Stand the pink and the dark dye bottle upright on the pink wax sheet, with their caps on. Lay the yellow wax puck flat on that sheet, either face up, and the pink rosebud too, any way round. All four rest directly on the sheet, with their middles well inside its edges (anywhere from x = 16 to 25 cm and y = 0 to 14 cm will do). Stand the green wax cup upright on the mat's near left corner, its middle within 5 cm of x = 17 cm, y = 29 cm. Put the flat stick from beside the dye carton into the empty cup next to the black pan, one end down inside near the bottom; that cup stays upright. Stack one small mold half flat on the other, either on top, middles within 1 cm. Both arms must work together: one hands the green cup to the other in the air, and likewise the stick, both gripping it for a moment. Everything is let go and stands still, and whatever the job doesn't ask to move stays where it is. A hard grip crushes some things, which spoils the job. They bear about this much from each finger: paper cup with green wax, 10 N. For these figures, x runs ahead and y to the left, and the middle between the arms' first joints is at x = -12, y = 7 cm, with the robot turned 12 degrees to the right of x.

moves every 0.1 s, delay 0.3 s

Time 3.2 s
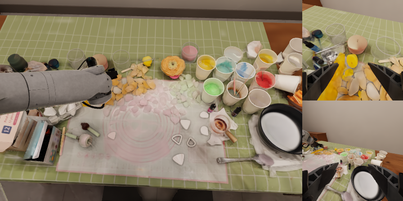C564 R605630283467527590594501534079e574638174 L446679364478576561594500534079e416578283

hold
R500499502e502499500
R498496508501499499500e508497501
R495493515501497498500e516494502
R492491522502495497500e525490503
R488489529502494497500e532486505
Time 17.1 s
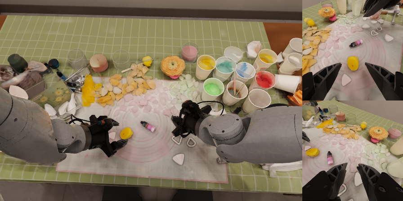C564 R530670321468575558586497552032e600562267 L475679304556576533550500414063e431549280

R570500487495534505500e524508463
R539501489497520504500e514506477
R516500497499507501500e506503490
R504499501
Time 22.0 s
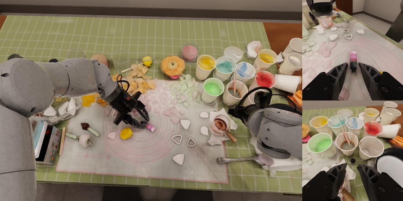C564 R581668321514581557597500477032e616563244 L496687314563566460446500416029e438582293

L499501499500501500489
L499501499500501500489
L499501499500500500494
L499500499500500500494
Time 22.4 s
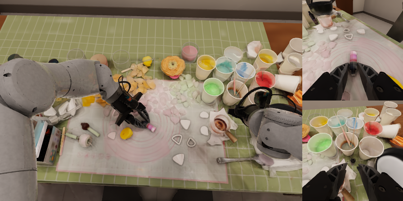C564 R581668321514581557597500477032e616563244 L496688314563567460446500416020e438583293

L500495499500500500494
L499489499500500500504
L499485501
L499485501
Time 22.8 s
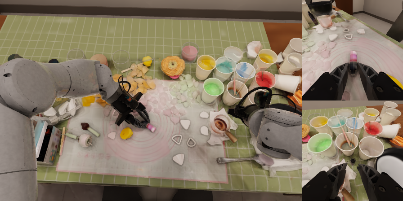C564 R581668321514581557597500477032e616563244 L496688314563567460446500416020e438582293

L499485501
L499485501
L500485501
L500485501
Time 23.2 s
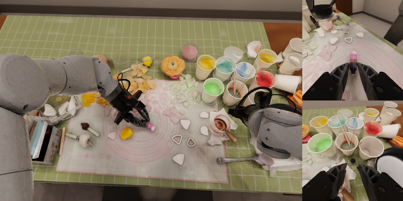C564 R581668321514581557597500477032e616563244 L496683313562567460445500416020e437578292

L500485501
L500484501
L501484501
L501484501
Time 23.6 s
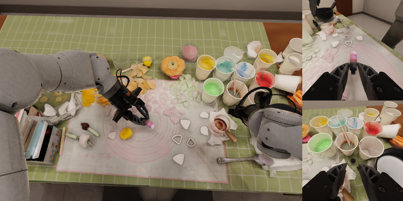C564 R581668321514581557597500477032e616563244 L496677313562567460445500416020e436573291

L501484501
L501484501
L501484501
L501484501
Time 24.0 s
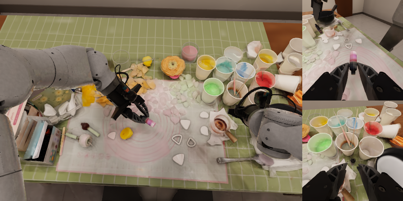C564 R581668321514581557597500477032e616563244 L496671313562567460445500416020e435569290

L501490501
L501496501
hold
hold
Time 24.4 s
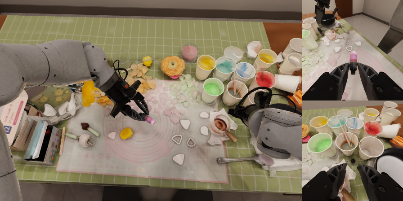C564 R581668321514581557597500477032e616563244 L496666313562567460445500416020e434565288

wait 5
L500500498499501501500e501500500
L500504493499503504500e503499500
L499508486499505508500e505497501
L498512477498508511500e507496501
L496513473499510514500e509495501
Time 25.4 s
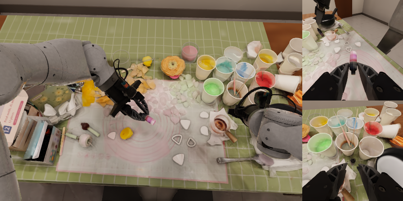C564 R581668321514581557597500477032e616563244 L496666313561568459445499417020e434565288

L492515470500512517500e510493500
L489514471503515519500e512492500
L485513473505517521500e513492500
L483511479508517522500e514491500
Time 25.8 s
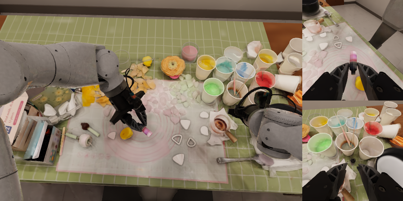C564 R581668321514581557597500477032e616563244 L492671303541577452437486424020e437563288

L481509486511518522500e515491500
L483504495515519520500e516491499
L487500503518520518500e516490498
L492495511521520516500e517490498
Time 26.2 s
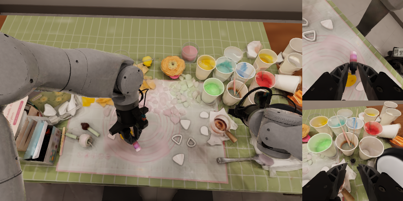C564 R581668321514581557597500477032e616563244 L484677295502590456427471437020e442560288

L500491517524520513500e517491498
L509486521525520510500e516491497
L517483521525519506500e516492497
L524480520524518502500e515492496
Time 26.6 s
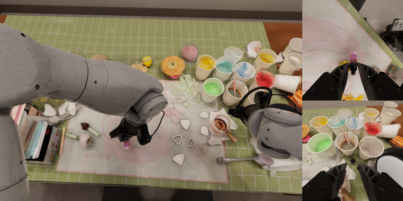C564 R581668321514581557597500477032e616563244 L478677299469595490420468449020e448556287

L530478517522518499500e513492496
L533477513521516497500e512493496
L533478508518514495500e511494497
L531480503515512494500e509495497
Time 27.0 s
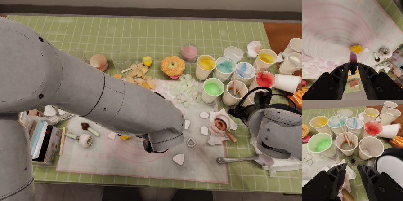C564 R581668321514581557597500477032e616563244 L485669309466588534410480462020e454553286

L526483501512510495500e508496497
L520488499508508496500e507497498
L512493499504505498500e504498499
L505497499e502499500
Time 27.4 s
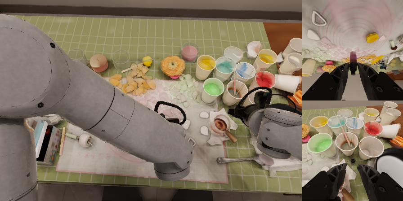C564 R581668321514581557597500477032e616563244 L498660313482577561403496476020e458551284

hold
hold
hold
hold
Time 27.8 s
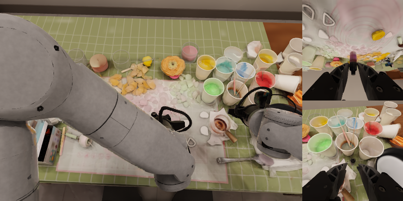C564 R581668321514581557597500477032e616563244 L502658312488575565402500482020e460550284

L501506500
L501511500
L499515501
L499515501
L499515500
L499514500
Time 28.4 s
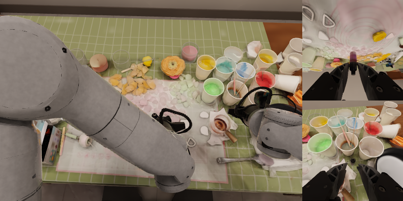C564 R581668321514581557597500477032e616563244 L503660312488574566402500483020e461552285

L499514501
L499514501
L499515501
L499515500
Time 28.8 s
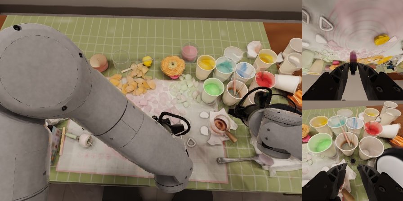C564 R581668321514581557597500477032e616563244 L503666312488574566402500483020e463556287

L498515500
L499515500
L499514501
L499514501
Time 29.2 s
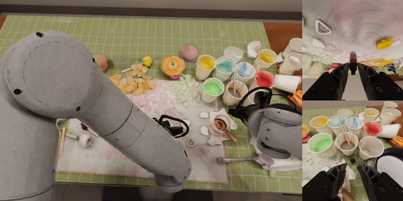C564 R581668321514581557597500477032e616563244 L503671312488574566402500482020e466560288

L499514501
L499513500
L499511500
L499510501
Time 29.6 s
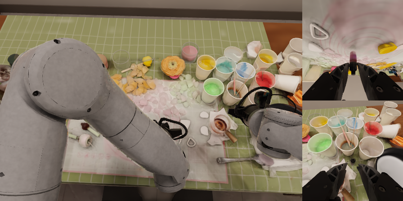C564 R581668321514581557597500477032e616563244 L503676312488574566402500482020e467565289

L499506501500500500514
L499503500500499500514
L499501500500500500509
hold
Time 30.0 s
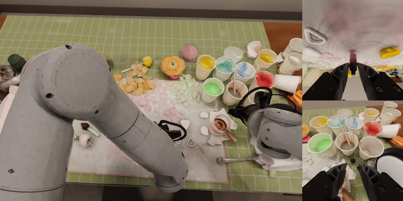C564 R581668321514581557597500477032e616563244 L503680312488575566402500482022e468568290

hold
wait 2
L500496497500500500531
L501492494500500500531
L502488493500499500518
